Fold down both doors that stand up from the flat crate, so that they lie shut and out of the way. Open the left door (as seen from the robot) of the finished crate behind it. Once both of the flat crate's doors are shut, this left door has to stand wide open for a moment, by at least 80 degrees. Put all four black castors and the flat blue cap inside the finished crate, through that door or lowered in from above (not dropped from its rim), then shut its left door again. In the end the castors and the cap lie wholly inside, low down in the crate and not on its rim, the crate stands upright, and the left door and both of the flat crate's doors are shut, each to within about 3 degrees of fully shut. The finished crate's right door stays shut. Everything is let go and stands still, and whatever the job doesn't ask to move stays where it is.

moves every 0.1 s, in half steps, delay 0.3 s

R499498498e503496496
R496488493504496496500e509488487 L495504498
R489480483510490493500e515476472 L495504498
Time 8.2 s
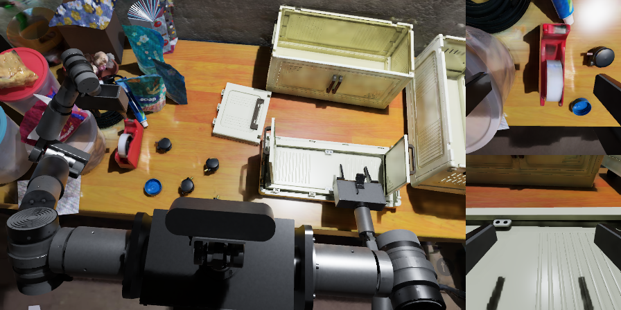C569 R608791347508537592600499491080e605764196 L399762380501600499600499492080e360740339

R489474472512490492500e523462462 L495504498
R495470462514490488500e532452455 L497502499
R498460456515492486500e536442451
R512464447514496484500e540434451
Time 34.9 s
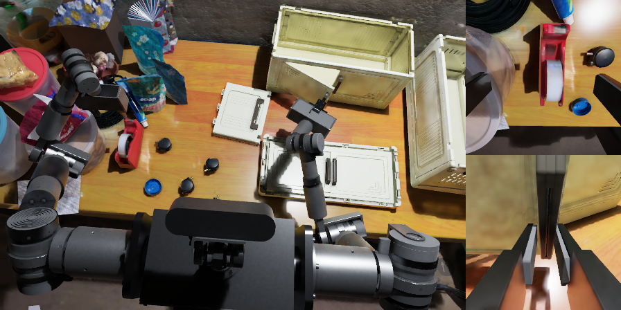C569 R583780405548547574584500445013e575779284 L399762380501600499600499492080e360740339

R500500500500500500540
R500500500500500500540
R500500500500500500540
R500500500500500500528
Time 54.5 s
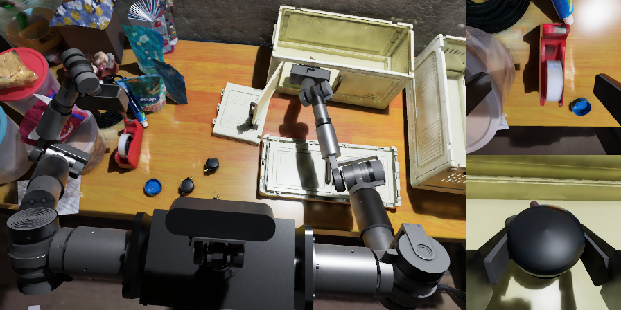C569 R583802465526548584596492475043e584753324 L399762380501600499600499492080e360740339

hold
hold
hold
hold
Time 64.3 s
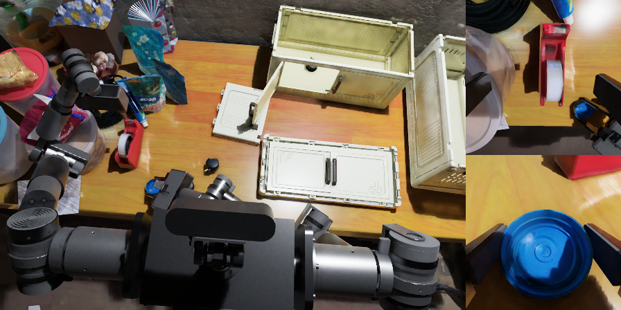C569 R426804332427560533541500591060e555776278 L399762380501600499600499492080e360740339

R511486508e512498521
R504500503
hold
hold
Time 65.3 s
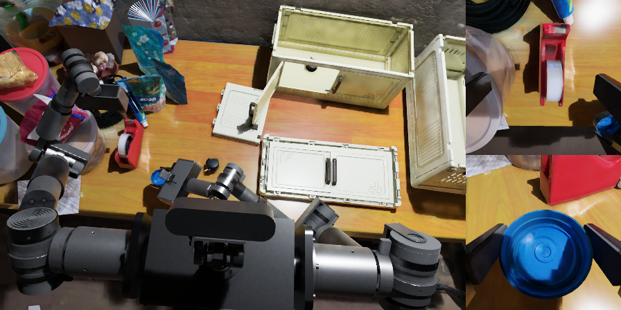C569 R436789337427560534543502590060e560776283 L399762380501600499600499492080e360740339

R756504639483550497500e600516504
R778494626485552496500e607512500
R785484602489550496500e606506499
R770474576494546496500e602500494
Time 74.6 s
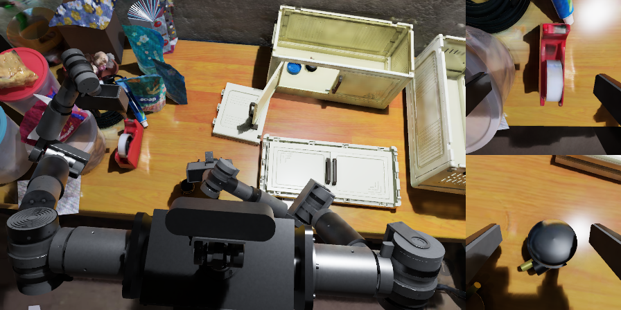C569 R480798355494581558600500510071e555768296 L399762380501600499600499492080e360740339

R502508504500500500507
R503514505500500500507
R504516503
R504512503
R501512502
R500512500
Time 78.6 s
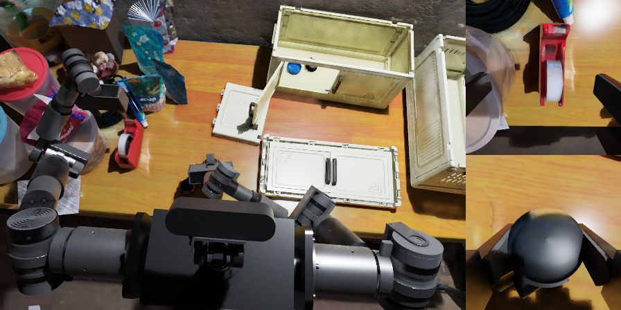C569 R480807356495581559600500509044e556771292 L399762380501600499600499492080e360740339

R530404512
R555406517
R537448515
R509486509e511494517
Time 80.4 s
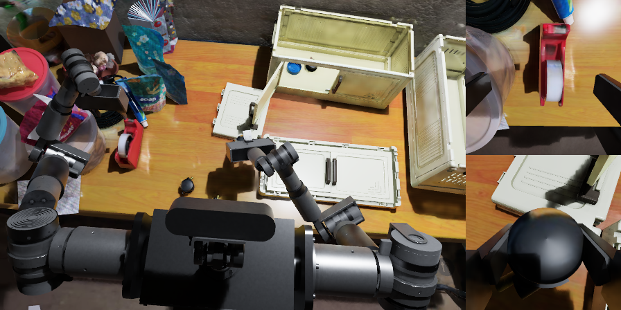C569 R509788371482578561598509517044e575777290 L399762380501600499600499492080e360740339

R616490509512506488500e548506458
R547496501504502496500e520502481
R510502497
hold
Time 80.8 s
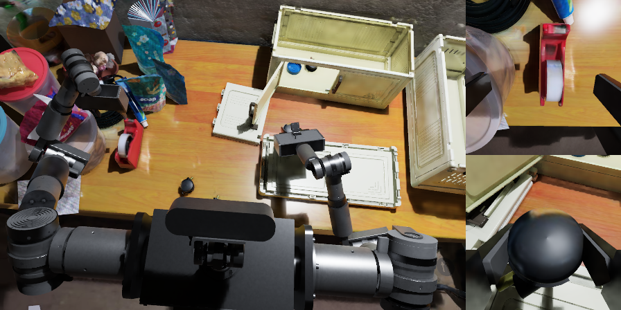C569 R554784382491566575599498515044e595783274 L399762380501600499600499492080e360740339

hold
hold
R499500507e496500506
R498504528e495496516
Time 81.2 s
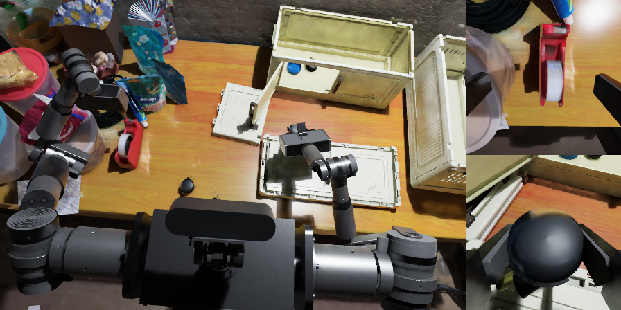C569 R557784382491565575599497514044e597783272 L399762380501600499600499492080e360740339

R500510554499496503500e495494531
R500512576500494504500e494490543
R504512594501496506500e493484553
R503512606500494509500e491480563
R506510615501494511500e490476570
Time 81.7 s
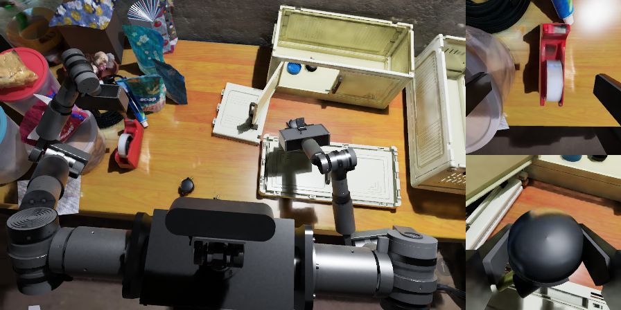C569 R556786390489565575599498517044e597782276 L399762380501600499600499492080e360740339

R506506620504496512500e489470572
R507502619504498513500e489468572
R507500613503498514500e488464571
R509498605503500514500e488462566
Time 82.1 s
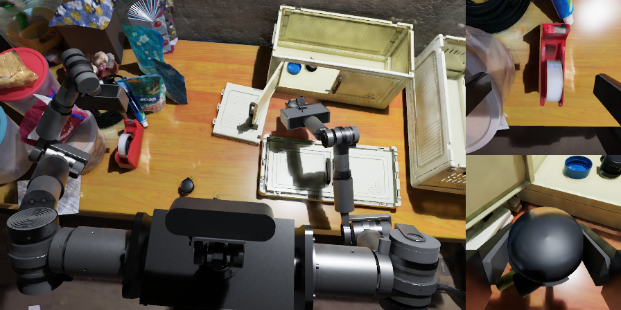C569 R557789413481563575598504521044e595778289 L399762380501600499600499492080e360740339

R509494594505502515500e489464559
R508494579504502513500e491466549
R506494562503502510500e494470541
R504494545502504508500e495476531
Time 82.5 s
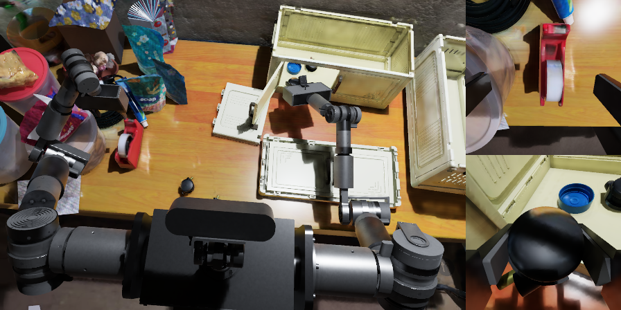C569 R558789434474559576597512523044e593771301 L399762380501600499600499492080e360740339

R502496526e495486518
R501498511e497494508
R499498503
hold
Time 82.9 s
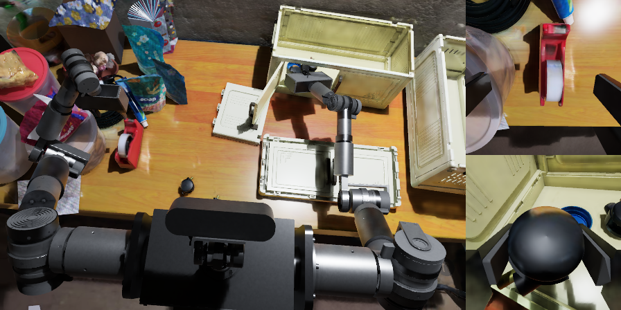C569 R560789448471555578596520521044e591765310 L399762380501600499600499492080e360740339

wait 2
R499504503500498500500e502498504
R497516508496492497500e502490513
R497532513495484494500e502478526
R493538517496480496500e503470532
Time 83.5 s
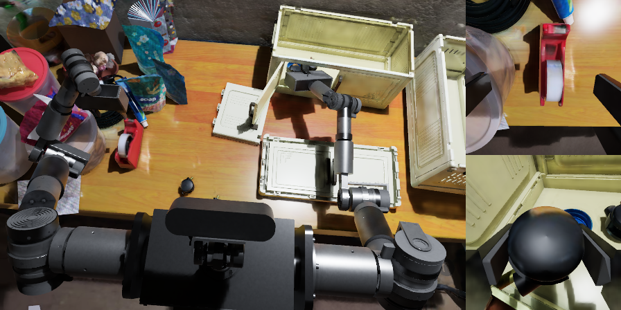C569 R560789449471555578596520521044e591764311 L399762380501600499600499492080e360740339

R490540516494478496500e503464538
R488538512495476498500e505458542
R487526513497476499500e504458540
R484520508498480501500e503460537
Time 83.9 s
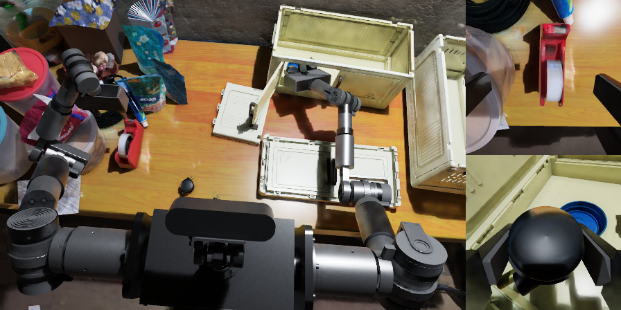C569 R558796451463558572593517534044e591760316 L399762380501600499600499492080e360740339

R487510506499484503500e503468528
R493506504501490502500e502480517
Re500494504
hold
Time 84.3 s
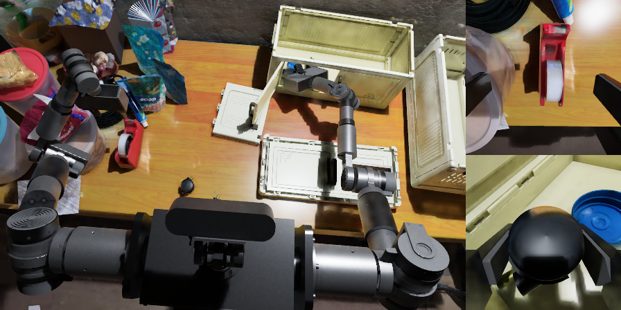C569 R555801453453560565586517548044e592753323 L399762380501600499600499492080e360740339

hold
hold
hold
R500500500500500500514
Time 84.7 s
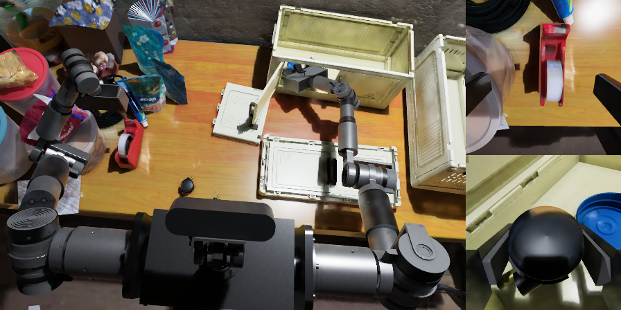C569 R554801454449559563584517551044e592750325 L399762380501600499600499492080e360740339

R500500500500500500512
hold
hold
hold
hold
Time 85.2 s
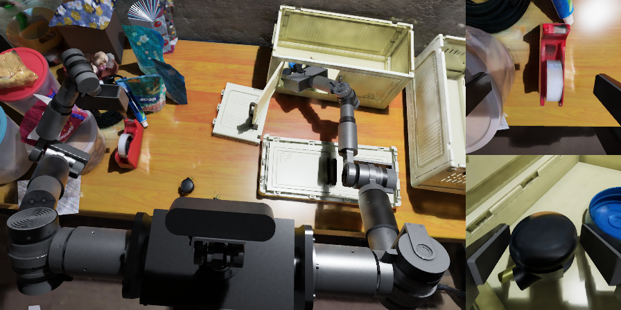C569 R554801454449559563584517551056e592750325 L399762380501600499600499492080e360740339

R503478496
R505456493
R512460492503514501500
R515470490504526503500
R512480483504526503500
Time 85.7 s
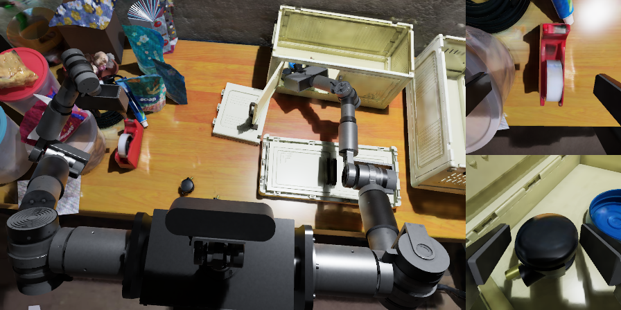C569 R554800453449559562584518551056e592751325 L399762380501600499600499492080e360740339

R513480485504528503500
R513480485504528503500
R510478484506526504500
R504490489503514501500
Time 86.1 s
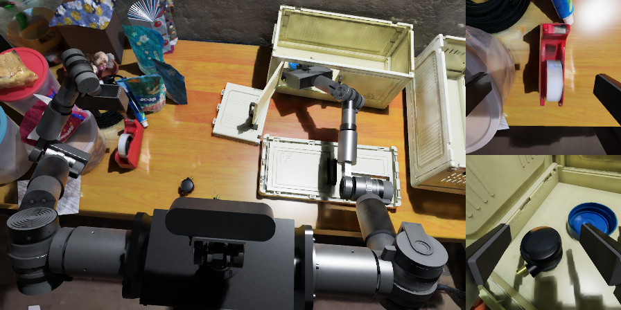C569 R558791452459557571591519538056e592758318 L399762380501600499600499492080e360740339

R495502494
hold
hold
hold
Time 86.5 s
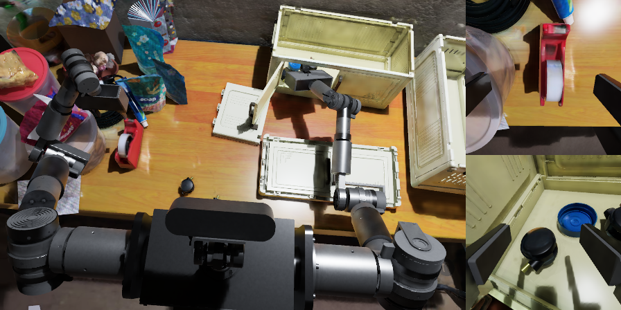C569 R560788449471554579596520522056e588765311 L399762380501600499600499492080e360740339

hold
R502500495e502504495
R500502478501500497500e505514484
R497504457498502492500e511524468
R494508434496502488500e514532455
R487504415498500487500e518538442
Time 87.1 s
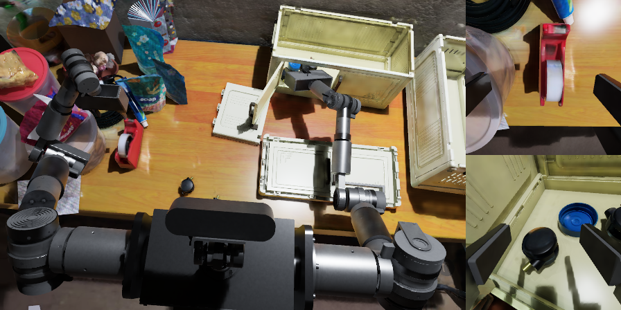C569 R560788449471554579596520522056e588765311 L399762380501600499600499492080e360740339

R478508397498500487500e522542431
R472508384498502487500e522540427
R467504376497502490500e523538424
R465502375498500492500e523532424
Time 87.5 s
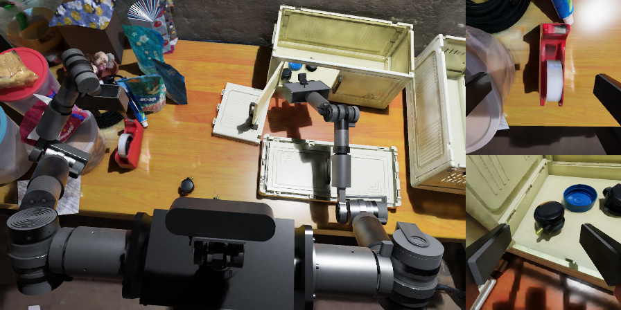C569 R558788436476557578597514520056e590771302 L399762380501600499600499492080e360740339

R466498381501500493500e520526428
R469498393e518520437
R474498415500500500500e514514451
R487500451e506508472
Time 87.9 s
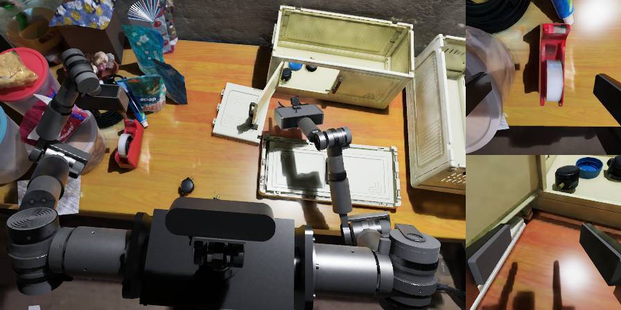C569 R550788407482560578598507518056e595779285 L399762380501600499600499492080e360740339

R496500482e502502490
R500500496
hold
hold
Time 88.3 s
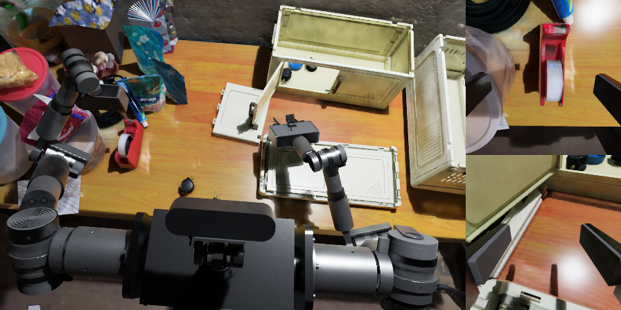C569 R546787393482560578598506517056e598782276 L399762380501600499600499492080e360740339

hold
R470506493496498504500e488500508
R388518473484492512500e460496527
R293528437472482520500e425488551
R229522399464474522500e399478566
R216516359458470514500e381464575
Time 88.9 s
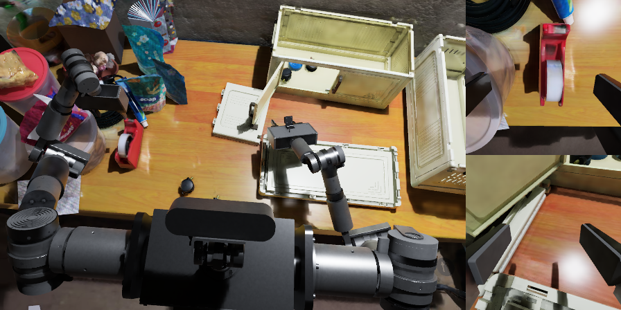C569 R541789390480563575598509518056e595782277 L399762380501600499600499492080e360740339

R239506332461470502500e376450575
R292504326470476488500e381442566
R352504345480482481500e396442551
R408504385488486481500e419450535
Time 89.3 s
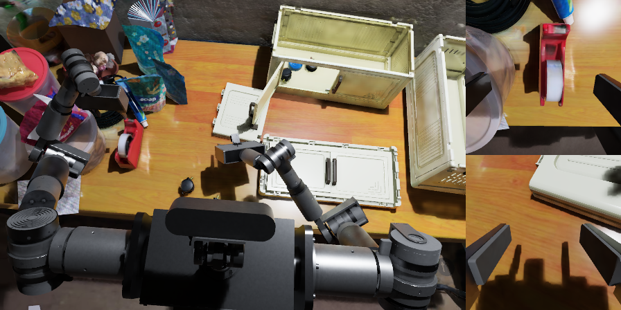C569 R494796370462576553592528526056e578778288 L399762380501600499600499492080e360740339

R452500434497492486500e452468519
R482496478500496496500e481486507
R494496496
hold
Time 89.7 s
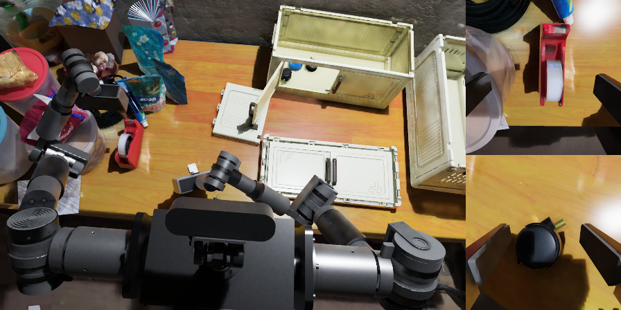C569 R461798337466589532591523533056e557767299 L399762380501600499600499492080e360740339

hold
hold
R500508500500500500522
R501516502502500499522
R503516501500500500505
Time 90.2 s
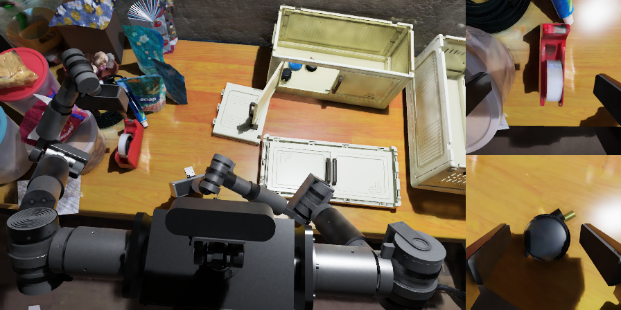C569 R459798334468589531592521534056e554765300 L399762380501600499600499492080e360740339

R502516499
R503514501
R502512499
R500510500e497508486
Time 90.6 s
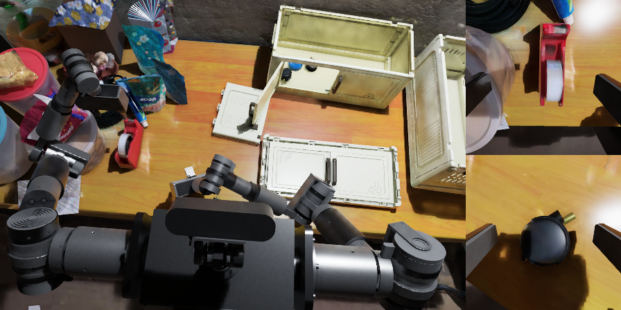C569 R459800334468589532592521534078e555766300 L399762380501600499600499492080e360740339

R500510500e496508484
R499510498
R500508500
R502508499
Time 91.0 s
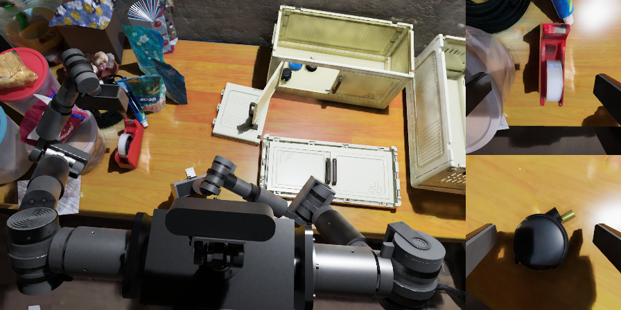C569 R460803334468589532592521535078e556767298 L399762380501600499600499492080e360740339

R500508500
R500508500
R502506499
R500506500
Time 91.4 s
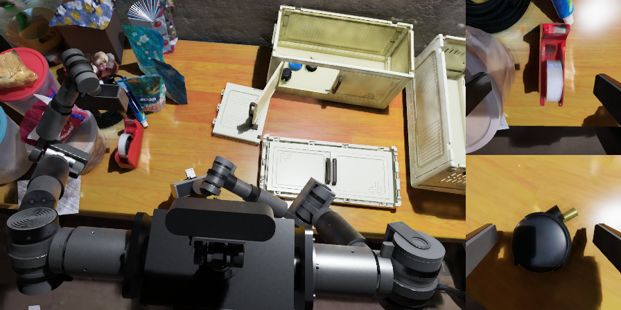C569 R459804334468589531592521534078e556768297 L399762380501600499600499492080e360740339

R500508500e495506485
R500508500e495506485
R499506498
R502506499
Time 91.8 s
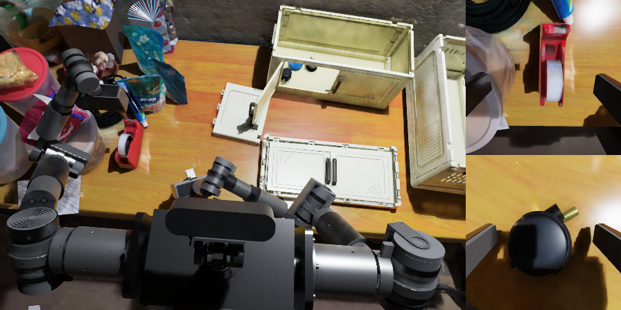C569 R459806335468589532592521534078e556768297 L399762380501600499600499492080e360740339

R502506499
R500504500
hold
hold
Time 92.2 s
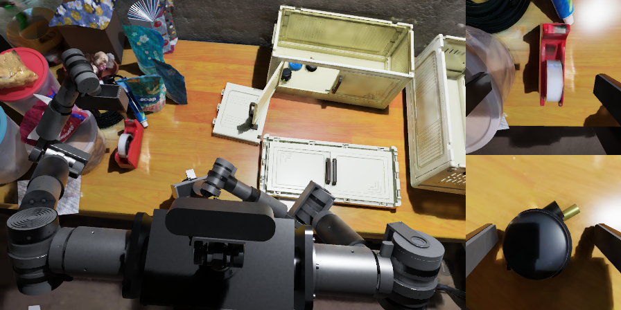C569 R459807334468589531592521534078e556769295 L399762380501600499600499492080e360740339

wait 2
R500500500500500500495
R500500500500500500495
R500500500500500500489
R500500500500500500489
R500500500500500500489
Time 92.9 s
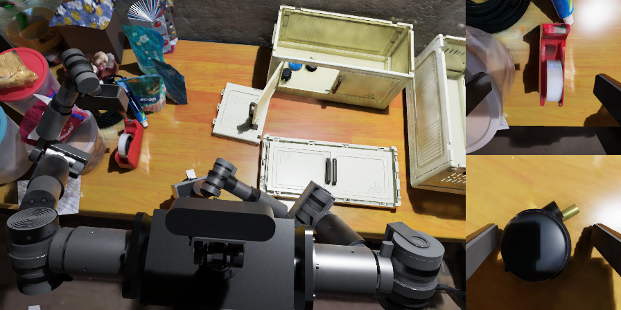C569 R459807335468589531592521534074e556769295 L399762380501600499600499492080e360740339

R500500500500500500489
R500500500500500500489
R500500500500500500489
R500500500500500500489
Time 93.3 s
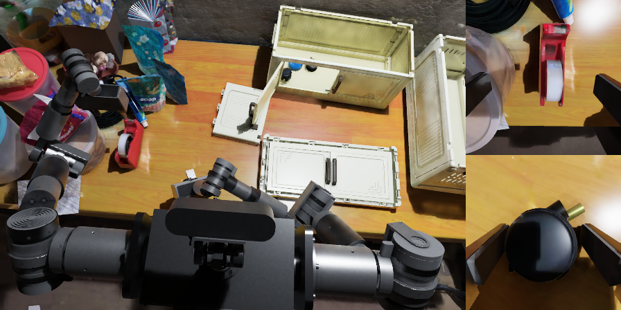C569 R459807335468589531592521534055e556769295 L399762380501600499600499492080e360740339

R500500500500500500489
R500500500500500500495
R500500500500500500495
R504458503500500500495
